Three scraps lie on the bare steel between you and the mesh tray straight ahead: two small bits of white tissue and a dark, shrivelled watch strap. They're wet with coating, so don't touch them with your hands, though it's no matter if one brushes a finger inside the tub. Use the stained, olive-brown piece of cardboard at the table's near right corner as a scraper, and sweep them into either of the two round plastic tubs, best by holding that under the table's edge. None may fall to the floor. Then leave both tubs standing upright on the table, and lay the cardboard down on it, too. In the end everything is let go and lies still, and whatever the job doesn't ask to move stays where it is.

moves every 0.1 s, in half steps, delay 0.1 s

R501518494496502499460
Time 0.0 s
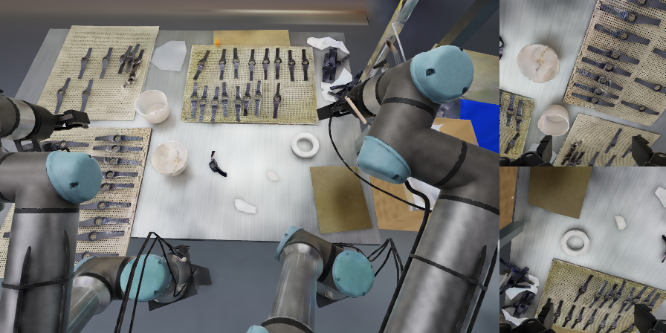C566 R554637349486588546405501470087 L383638336484588545405499468087

R501536488494504499460
R502578474486508499460
R502610462480510498490
R503650447472514498460
R506680438466516497460
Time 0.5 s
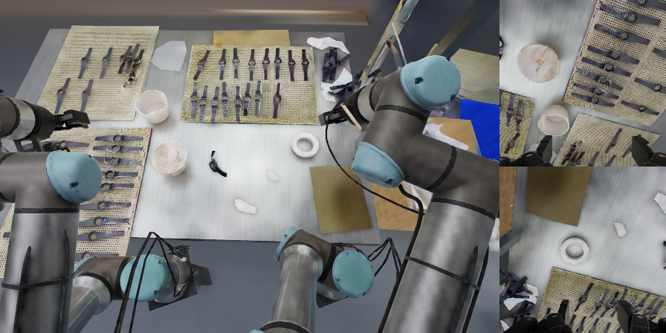C566 R555645346488590542404500473052 L383638336484588545405499468087

R505700431462518496460
R506710426460518495460
R505716423458520497467
R505718421458520497483
R505718423460520497492
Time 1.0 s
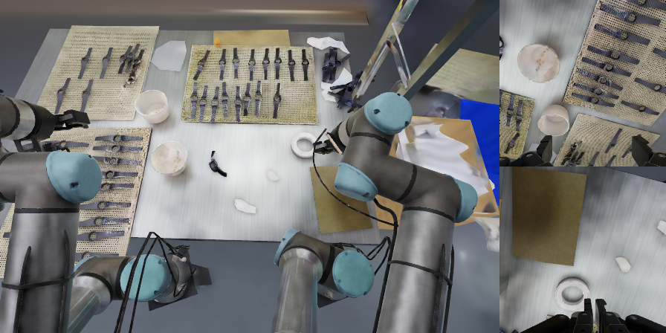C566 R555675336493597525402497482007 L383638336484588545405499468087

R504716425460518495493
R504708435466516497500
R503700441470514497500
R502688453476512497500
R502680464482510498500
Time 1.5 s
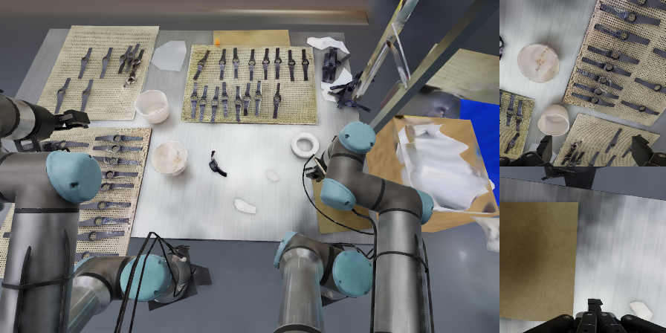C566 R556707326496600506400496492000 L383638336484588545405499468087

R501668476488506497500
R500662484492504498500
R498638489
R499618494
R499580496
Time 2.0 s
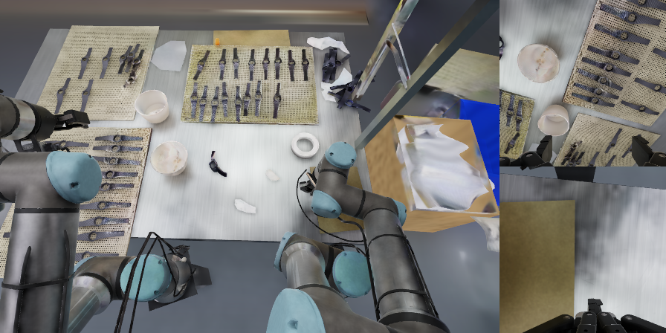C566 R556732323497600500400497495000 L383638336484588545405499468087

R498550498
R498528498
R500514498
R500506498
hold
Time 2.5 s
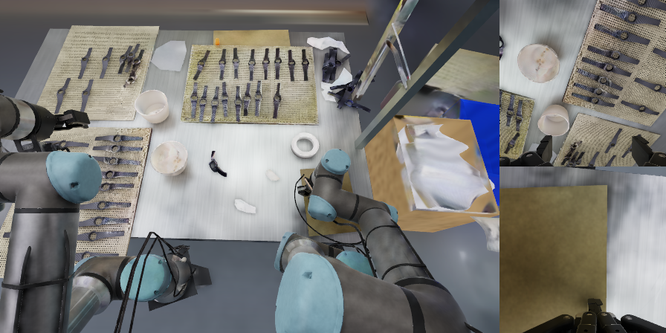C566 R556739323497600500400497495000 L383638336484588545405499468087

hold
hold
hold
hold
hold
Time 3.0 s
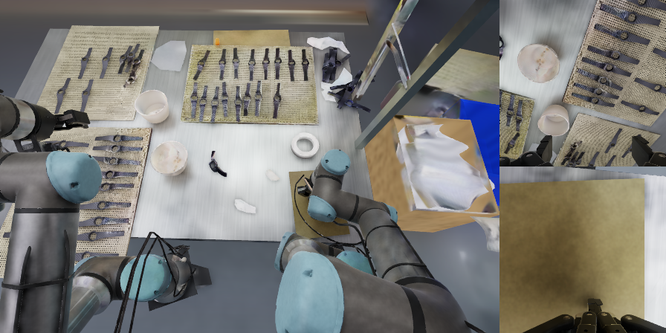C566 R556740322497600500400497496000 L383638336484588545405499468087

R482500496
R465500492
R430500483
R401500474
R386502469
R380502467
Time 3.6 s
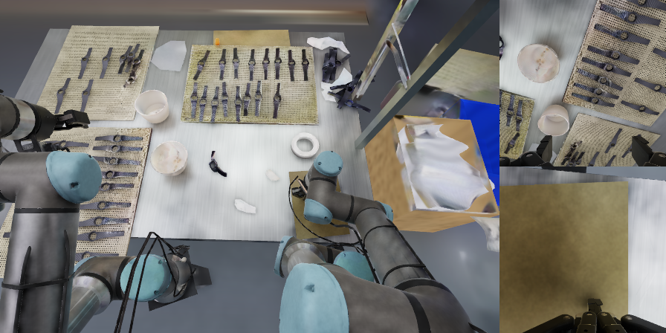C566 R549740321497600499400497496000 L383638336484588545405499468087

R404510473
R429518478
R456522488
R475526492
R485520495
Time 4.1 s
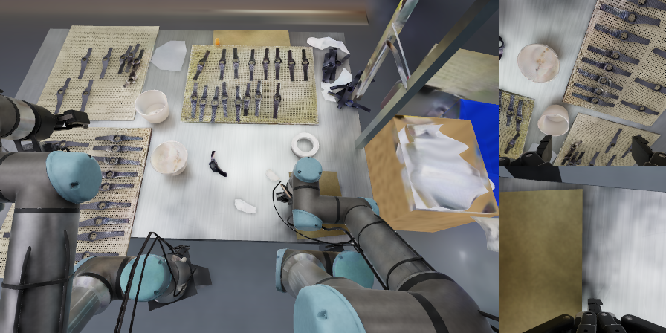C566 R536741317497600500400497495000 L383638336484588545405499468087

R492514498
R494508499
R496504499
hold
hold
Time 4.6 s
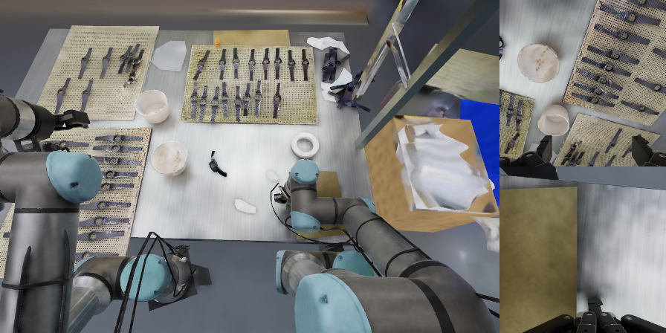C566 R535743317497600500400497496000 L383638336484588545405499468087

hold
R510502500
R520502500
R543502501
R500500500
R500500500
R490500500
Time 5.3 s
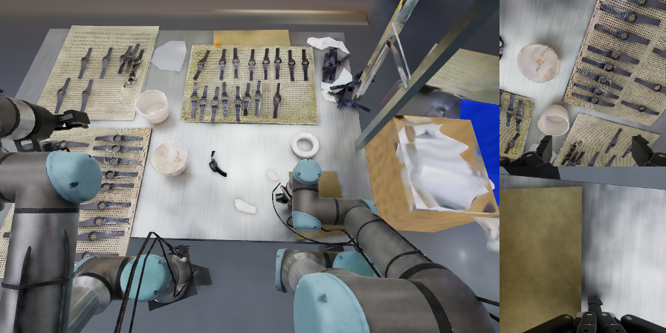C566 R537743317497600500400497496000 L383638336484588545405499468087

R490500500
R484500499
R476500499
R478498497
R470498497
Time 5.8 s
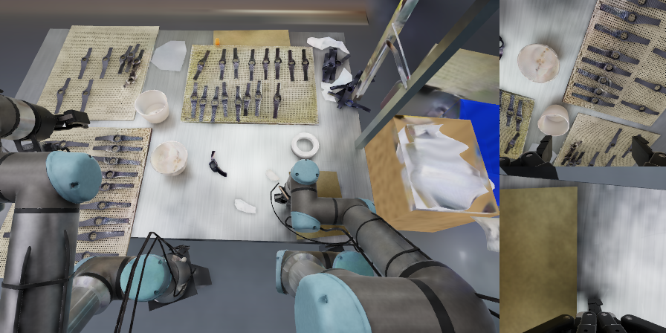C566 R535743317497600500400497496000 L383638336484588545405499468087

R471498500
R477498501
R487498503
R493498503
R497498503
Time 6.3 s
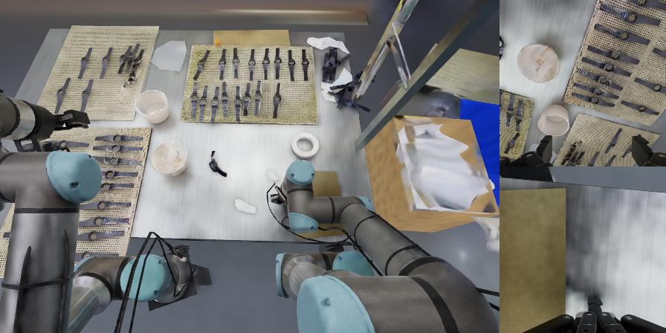C566 R532743316497600499400497496000 L383638336484588545405499468087

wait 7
R500498498
hold
hold
hold
hold
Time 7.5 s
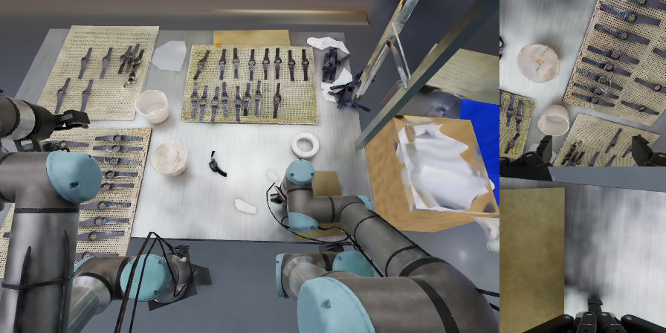C566 R532743316497600500400497496000 L383638336484588545405499468087

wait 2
R512500501
R524500503
R534502503
R541502501
R547502500
R555502502
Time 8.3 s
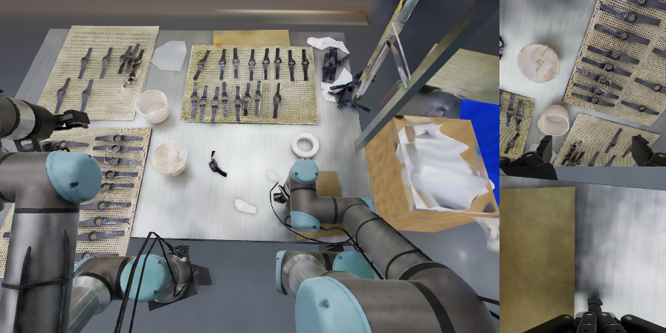C566 R535743317497600500400497495000 L383638336484588545405499468087

R567502503
R577502503
R585502502
R590502501
R594502500
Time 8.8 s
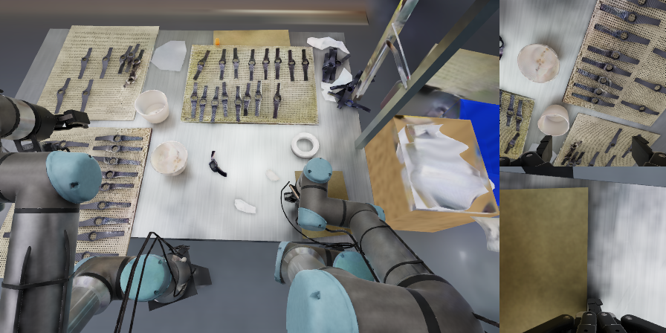C566 R545743318497600500400497495000 L383638336484588545405499468087

R594502500
R594502500
R596500501
R596500501
R596500503
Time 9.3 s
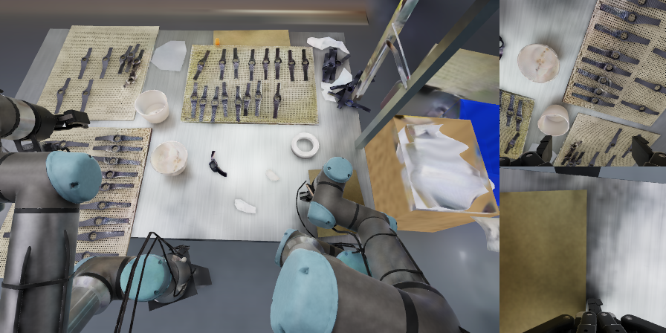C566 R560743318497600500400497495000 L383638336484588545405499468087

R596502503
R596502503
R591502504
R587500503
R563490502
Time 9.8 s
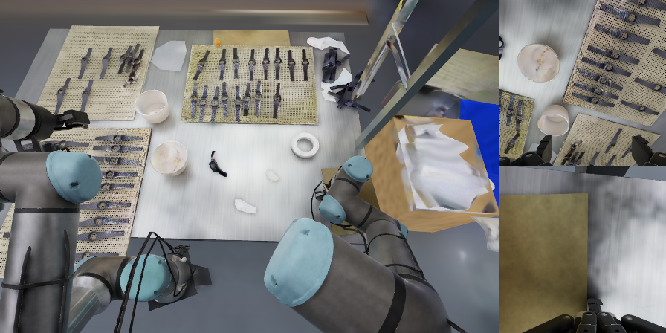C566 R574743319497600500400497496000 L383638336484588545405499468087

R543480501
R522470501
R510462500
R504470501
R502478500
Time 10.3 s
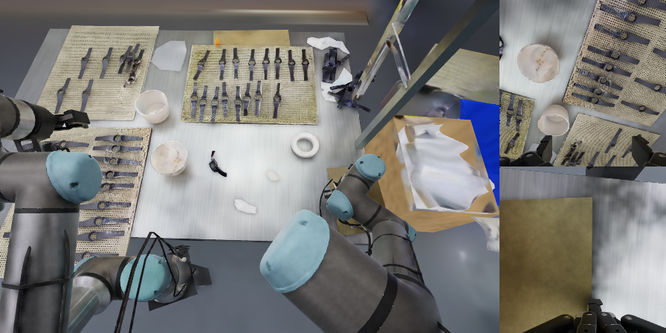C566 R580740319497600500400497496000 L383638336484588545405499468087

R500488500
R500494500
hold
hold
hold
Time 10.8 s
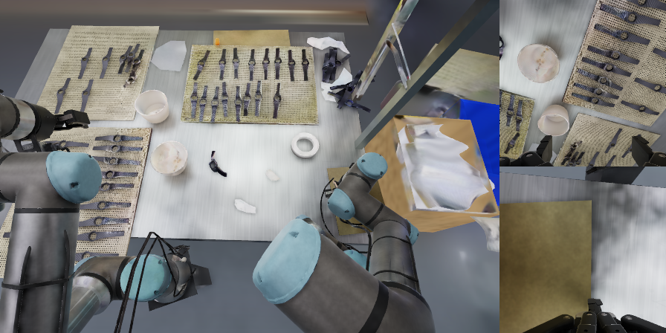C566 R580738319497600500400497496000 L383638336484588545405499468087

hold
R514488501502500500540 L513514505496504501500
R528476502502498500540 L526530510491506504500
R563458504501498513540 L555562520480512508500
R591446506500498527540 L579590530471518510500
R613452509499498551534 L600612538462522512500
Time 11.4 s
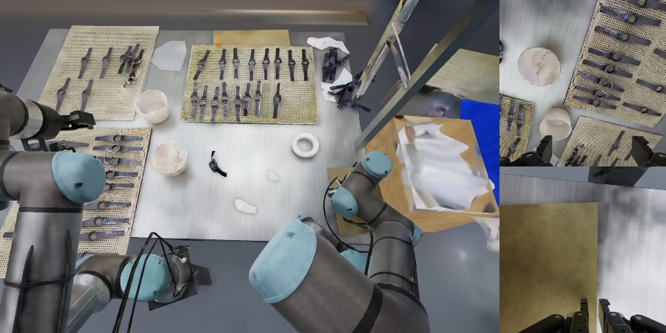C566 R583735319495600500400495495023 L386641337484589542405497470087

R629460510497500571519 L615628544458526515500
R635470511497500587510 L623636548455528517500
R641478511497502598509 L627640548453530518500
R643482511498502604500 L629642547453530518500
R645484512497502606500 L629644547453530518500
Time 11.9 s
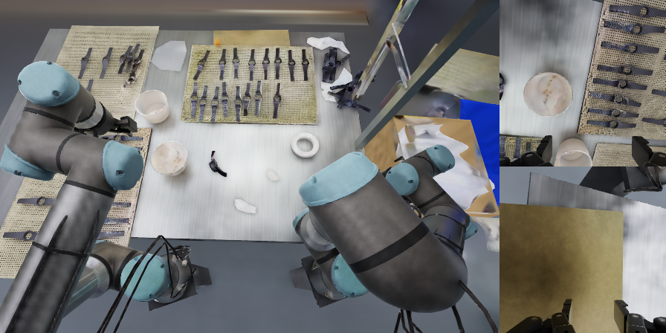C566 R602730321460592497408460495050 L403660344482595524402485485087

R645484512497502606500 L631644547453530518500
R645484512497502606500 L631644547453530518500
R643486511497502606500 L629644547453530518500
R643490511497502606500 L629642547453530516500
R623516511496502602500 L620642543456528515500
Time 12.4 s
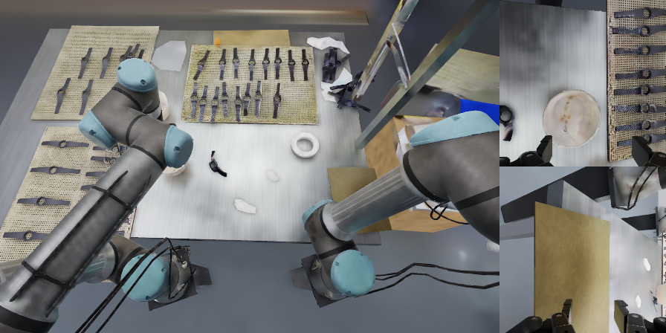C566 R623727323418557495443418497050 L422682352475597504403475506087

R605542509497500596500 L608644538458528515500
R566578506496500583500 L584642529464522513500
R532604503497500571500 L561642522471518510500
R490602500499502553500 L529634508480512506500
R458590497498502538500 L502628498487508503500
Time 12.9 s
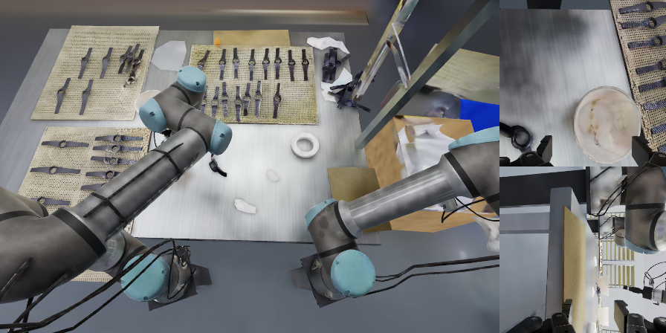C566 R637734324401514494487401499050 L437703357467594488407471523087

R433562496499502524500 L486614491491506502500
R419540496499502514500 L476600487
R415522496500500508500 L480572489
R417512496 L483546492
R439504497 L491526496
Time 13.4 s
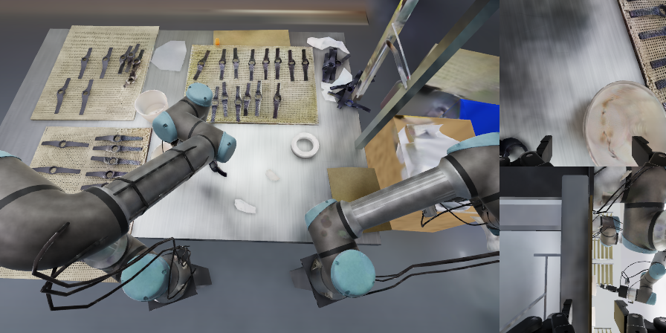C566 R628743323400500495500400500050 L436719356466593485408471527087

R459502499 L495514497
R476502499 L496506499
R488500499 L498504500
R494500501
hold
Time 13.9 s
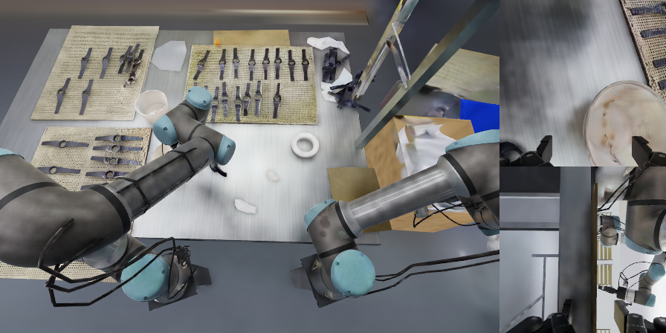C566 R622743323400500494500400500050 L435721356466593485408471528087

hold
hold
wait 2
R500500500500500500460 L495518497500500500460
R500498500500500500460 L489536495500500500460
R500498500500500500460 L483554494500500500460
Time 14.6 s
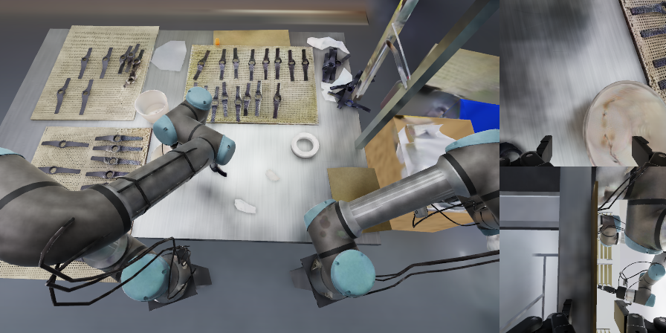C566 R621743323400500495500400499049 L435722356466593485409471528087

L479566493
R500498500500500500466 L483554494500500500460
R500498500500500500481 L489538495500500500460
R500498500500500500490 L495522497500500500460
R500500500500500500490 L496510499500500500460
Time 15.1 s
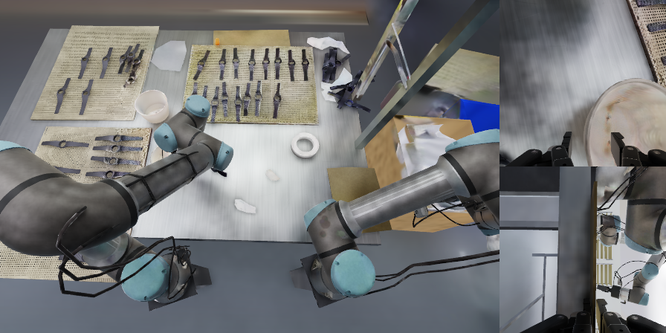C566 R622743323400500495500400499007 L432729355466593485409471528041

L498504500500500500465
L500500500500500500480
L502498500500500500491
L502496500500500500493
L502496500500500500495
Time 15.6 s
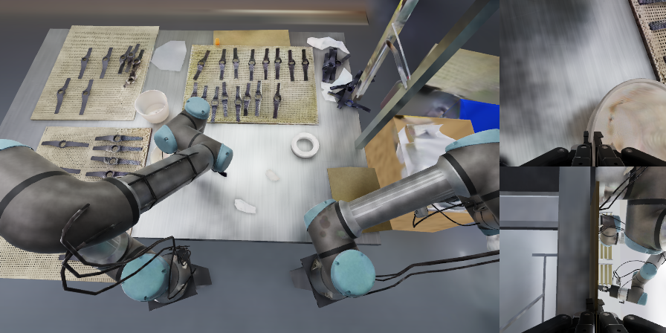C566 R622743323400500495500400499004 L432731355466593485409471528005

L502496500500500500495
L502496500502500500495
L502496502
hold
hold
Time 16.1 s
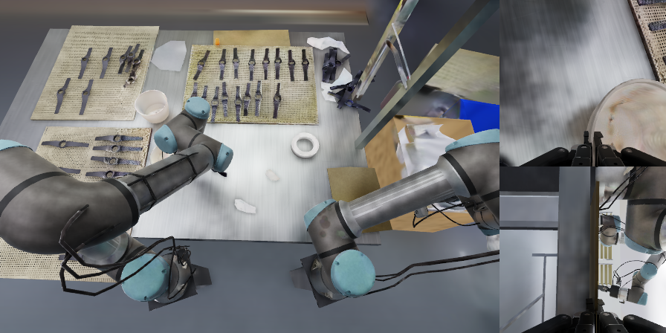C566 R622743323400500495500400499004 L432730355465593485409471528005

hold
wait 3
R496480499500500498496 L504484493498502500495
R494460499499500494496 L509466488498506500495
R482416500499502485496 L523428472498514500495
R473376502499502475496 L535394463500520500495
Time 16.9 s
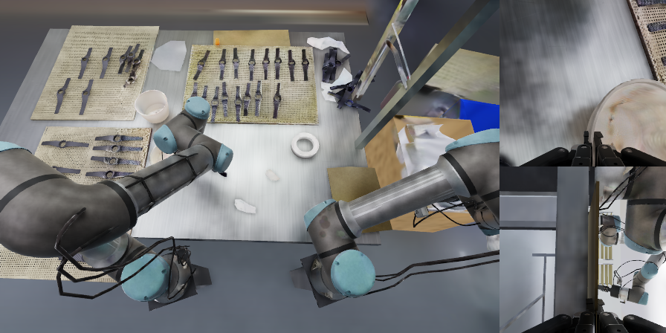C566 R621741323400501495499400499004 L432729354465593485409470528005

R435354514495510456496 L565390428500540498495
R402344526493518437496 L590396397500556500495
R371350537489528420496 L615428368500574500495
R348360546487534409496 L630458346500584500495
R333372551487538403496 L639482334498590500495
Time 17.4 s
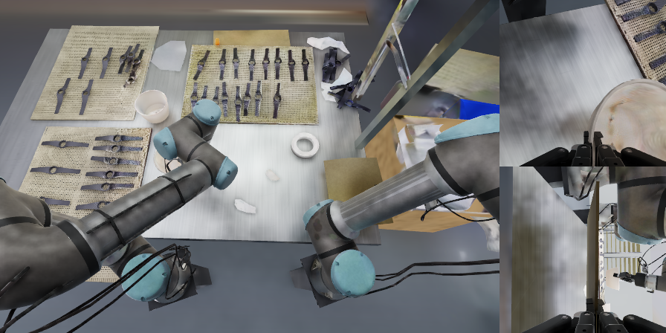C566 R611720326403525500475403503004 L443714343463593494417470548005

R323378551485540400496 L642496329498594500495
R312388546481546402496 L642504322498596500495
R304394543478552405496 L639508318498598500495
R292406532472560412496 L632510310498600500495
R284416522471568420496 L623510304500602502495
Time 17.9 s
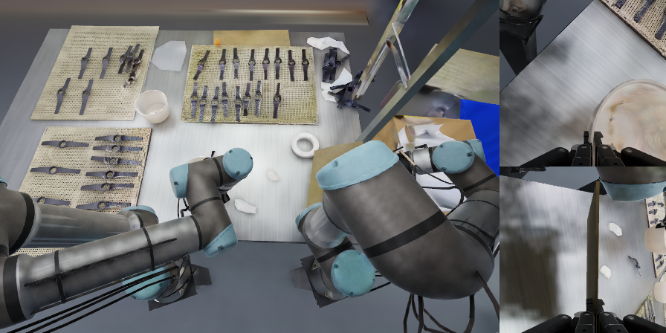C566 R585702334431571513433430523004 L466713317465593511449471581005

R283432509468574433496 L609510295498604502495
R326450500476562452496 L576508341500580502495
R323458494475566458496 L567506337498580502495
R359468491480554469496 L542504384498556500495
R349472487478560471496 L534506364498564502495
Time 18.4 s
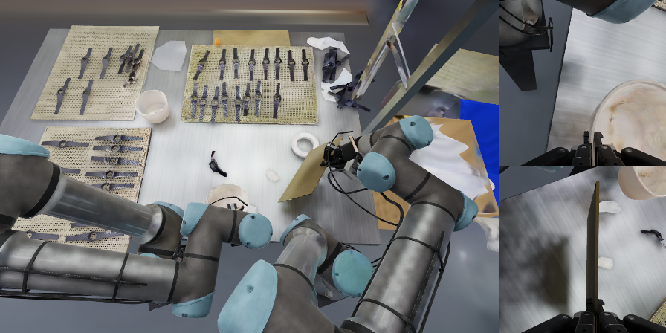C566 R557693336462591517426459554004 L481714290474593526493471596005

R380480488482550478496 L521504396498548502495
R362482484478558477496 L521506367498560502495
R390484488483548482496 L514504399498546502495
R364484484480558481496 L513506368498560502495
R392486488485546484496 L508504399498546502495
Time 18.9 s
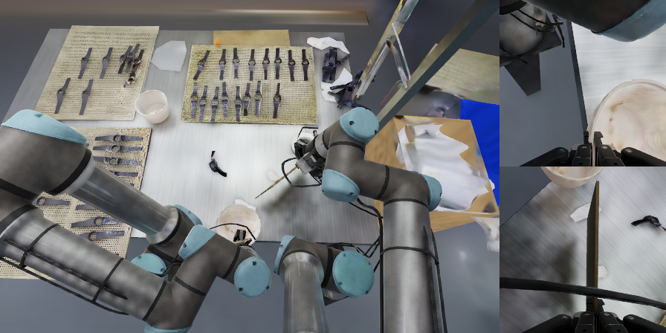C566 R537690334478597514441475577004 L486715272482593531521472594005

R362484484480558481496 L507506368498560502495
R342488482477566476496 L507544364498562502495
R316490478471576473496 L510582355498564502495
R341520479475566476496 L513634386498550500495
R371552482480554481496 L511674423498534500495
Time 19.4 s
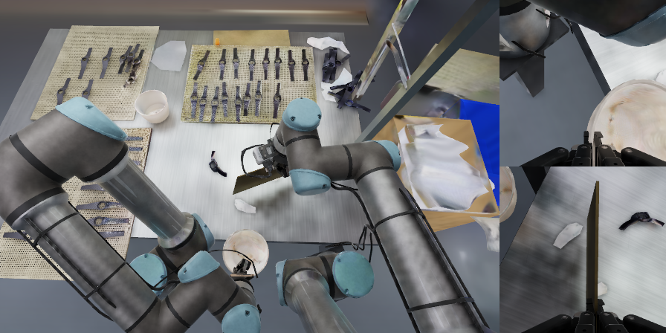C566 R516688331492599506466491594004 L488720253492594534548474584005

R415570487488536487496 L509700457500520500495
R450580493493522492496 L511714480500510502495
R474562496497510495496 L510700494
R488544497 L506684501
R497526497 L504640509
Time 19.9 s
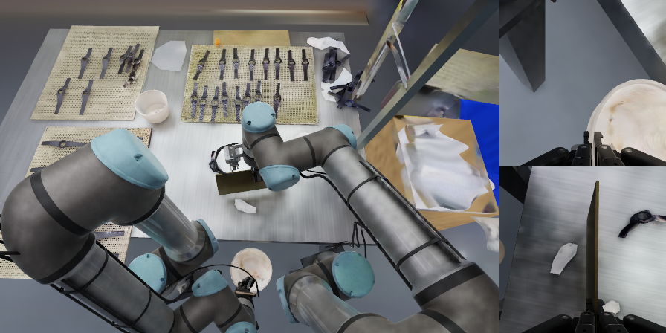C566 R503697330499600500484499599004 L490749245496594535557474578005

R498512498 L503602515
R500506498 L502558535
L502526554
L502506566
L501494572
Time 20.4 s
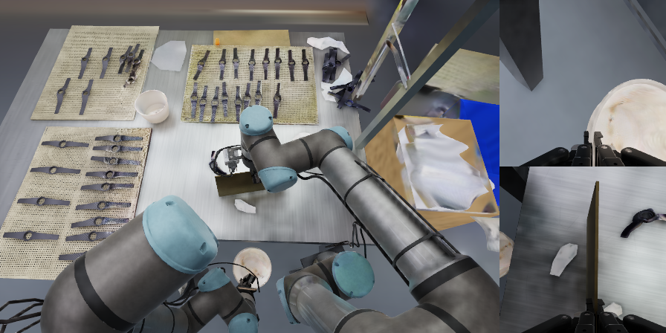C566 R502700330500600500484500599004 L491763248495594535557474578005

L500492557
L500494539
L501496523
L500498510
L501498504
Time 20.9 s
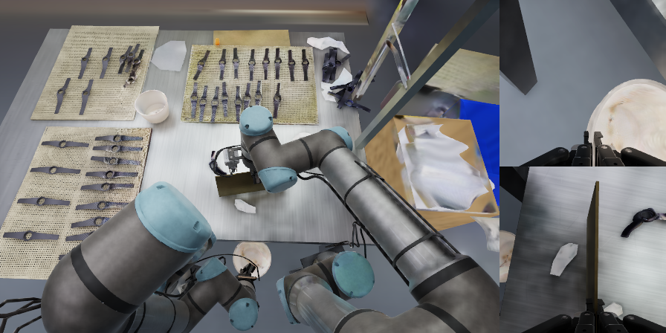C566 R502700329500600500484500599004 L491762256495594535558474578005

hold
hold
hold
hold
hold
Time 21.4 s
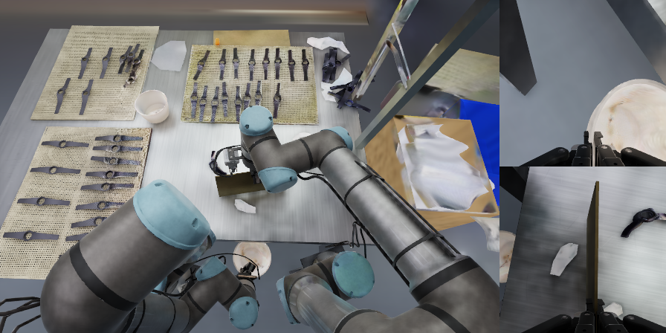C566 R502700329500600500484500599004 L491762256495594535558474578005

hold
R501500484
R505502468
R509504432500494500496
R513506403500488500496
R519506377500484500496
R525506360500482500496
R529506359500488500496
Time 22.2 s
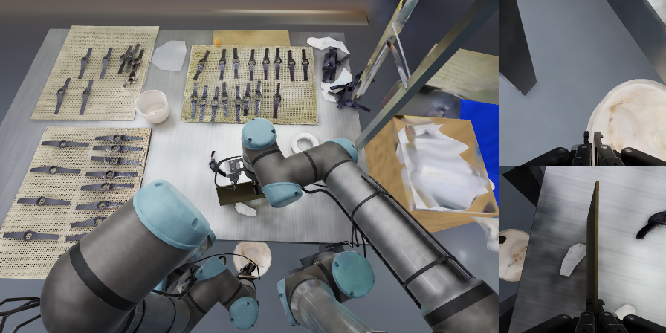C566 R504700319500600500480500598004 L491762256495594535558474578005

R532506364498494500496
R529504377498502500496
R527504389498506500496
R524504401500510500496
R523504407500514500496
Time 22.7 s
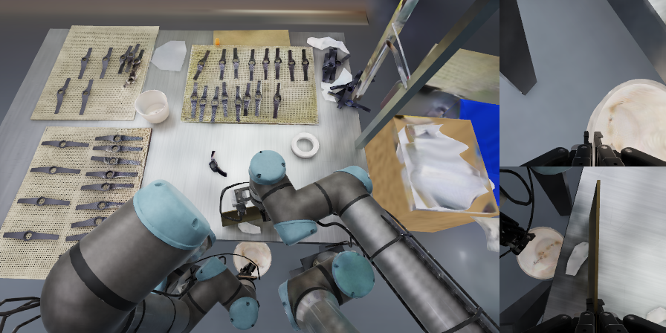C566 R508700300500600500478500598004 L491762256495594535558474578005

R520504410500516500496
R519504412500520500496
R516504418500520500496
R515504421500522500496
R511502443498516500496
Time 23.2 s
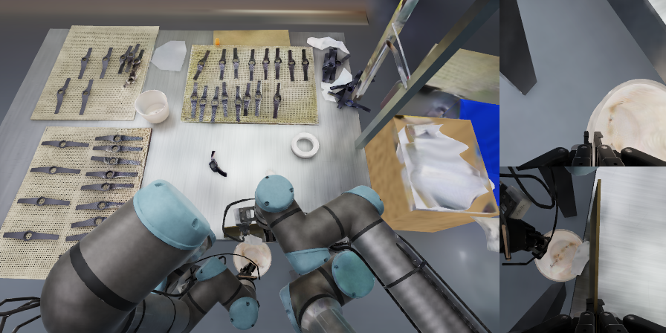C566 R511700287500600500487499599004 L491762256495594535558474578005

R507502461498512500496
R503488488498506500496
R500476510
R500448547
R500422576500502500496
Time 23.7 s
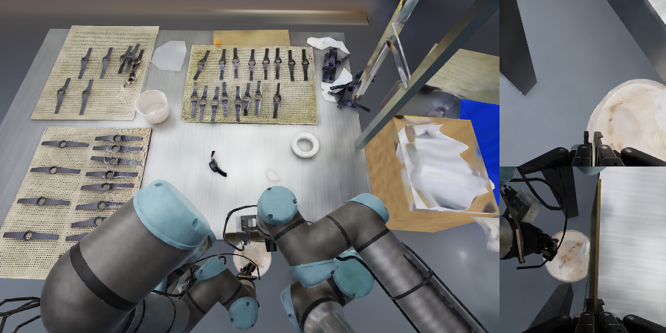C566 R512699282500600500492500600004 L491762256495594535558474578005

R515422618500512500496
R532428652500520500496
R551450679500530500496
R565468697500536500496
R576482705500542500496
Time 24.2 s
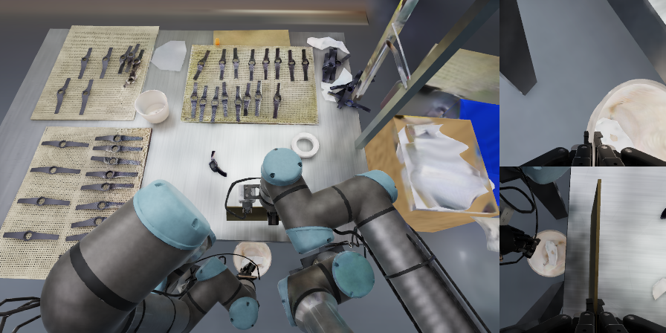C566 R515689300500600500500500600004 L491762256495594535558474578005

R581490710500544500496
R584496711500544500496
R586498714500546500496
R582508704500544500496
R580518694500542500496
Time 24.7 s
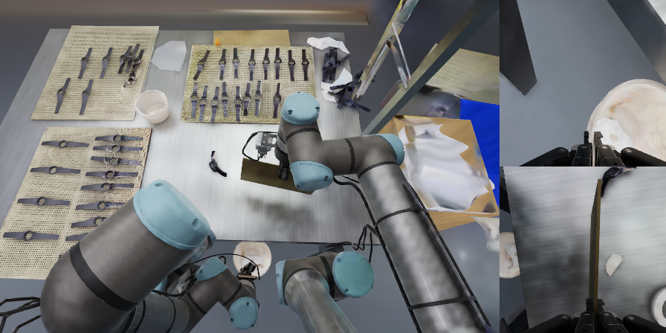C566 R526687331500600500522500598004 L491762256495594535558474578005

R561544649500532500496
R544568606500522500496
R527578565500514500496
R515582536500508500496
R507564516
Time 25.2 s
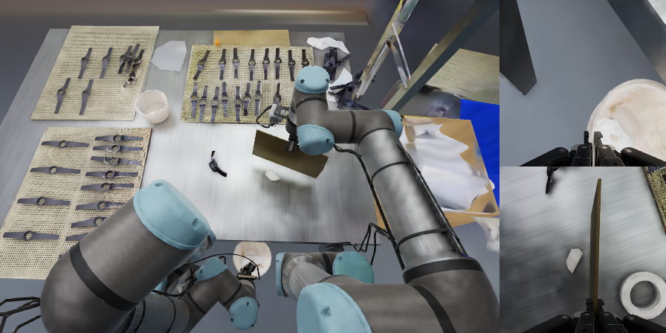C566 R534693352500600500537500593004 L491762256495594535558474578005

R505544507
R502526502
R502514500
R500508500
R500506500
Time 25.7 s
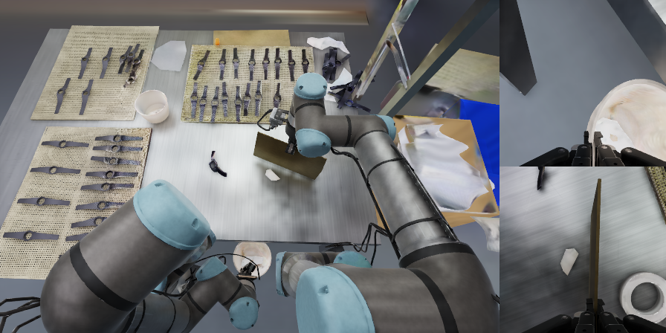C566 R535700353500600500538500592004 L491762256495594535558474578005

hold
hold
hold
hold
hold
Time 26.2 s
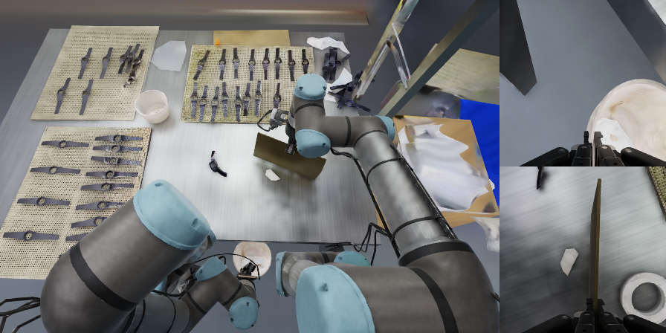C566 R535700353500600499538501592004 L491762256495594535558474578005

hold
R499502496499500494496
R499506494496500489496
R493506476496500489496
R484504462498500491496
R471502428499498496496
R459502399
R448500372500494500496
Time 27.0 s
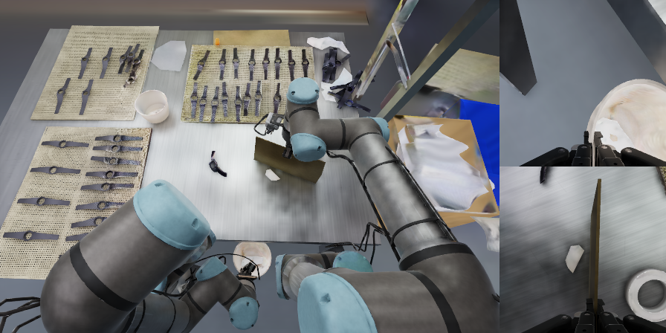C566 R533701349504600498538500592004 L491762256495594535558474578005

R444500356500490500496
R442500346500488500496
R441502342500486500496
R442502338500482500496
R444502336500480500496
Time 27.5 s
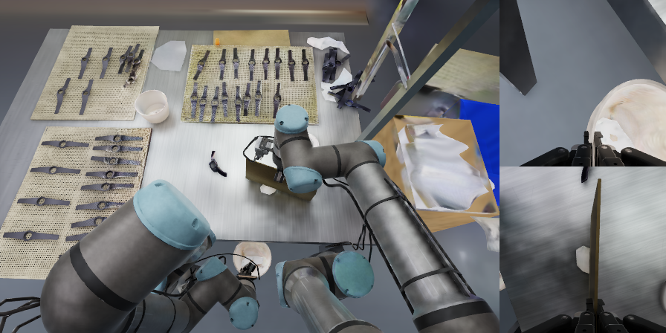C566 R525701328504600498534500594004 L491762256495594535558474578005

R448502337500478500496
R453502340500476500496
R460500356500478500496
R467500372500478500496
R474500388500480500496
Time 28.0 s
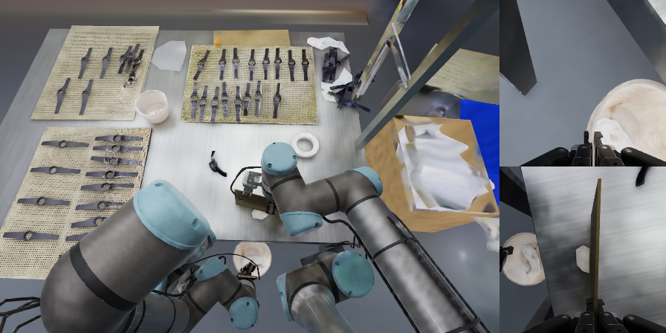C566 R517701304504600499523500597004 L491762256495594535558474578005

R478500397500480500496
R483500402500478500496
R484500404500476500496
R487500409500476500496
R490500416500476500496
